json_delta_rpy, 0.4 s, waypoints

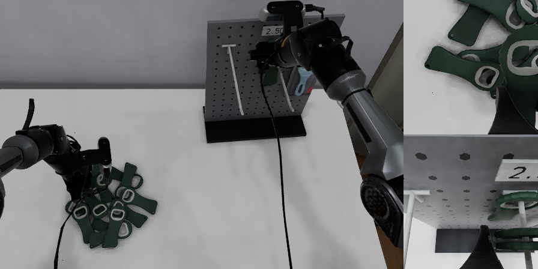R 546 -150 316, 63 6 -77, 9 -100 0, 57. L 348 298 84, 5 -6 -100, -97 -23 -4, 30. Camera 7 23 844, 53 -1 -84, -1 -100 1

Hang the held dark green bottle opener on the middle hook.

{"right": {"position": {"x": -30.7, "y": -2.9, "z": 18.2}, "rotation": {"roll": 0.0, "pitch": 0.1, "yaw": -0.6}, "grip": 0.68}, "left": {"position": {"x": -22.5, "y": -89.1, "z": 40.4}, "rotation": {"roll": 0.8, "pitch": -9.1, "yaw": 5.3}, "grip": 0.16}}
